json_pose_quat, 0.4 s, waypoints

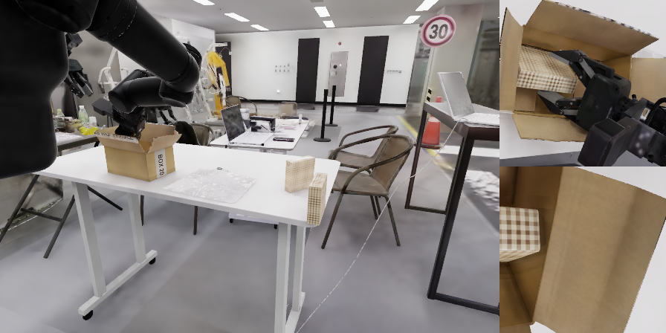R 461 227 97, 43 56 -70, 87 -4 50, 61. L 419 374 292, 12 -56 -82, -99 -11 -7, 29. Camera -293 -635 355, 86 41 -31, 43 -90 0
{"right": {"position": [0.461, 0.227, 0.097], "rotation": [0.027, -0.611, -0.693, -0.383], "gripper": 0.061}, "left": {"position": [0.419, 0.374, 0.292], "rotation": [0.175, 0.702, -0.645, 0.246], "gripper": 0.029}}

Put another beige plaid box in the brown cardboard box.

{"right": {"position": [0.442, 0.192, 0.158], "rotation": [0.025, -0.635, -0.669, -0.385], "gripper": 0.062}, "left": {"rotation": [0.175, 0.702, -0.646, 0.246], "gripper": 0.030}}
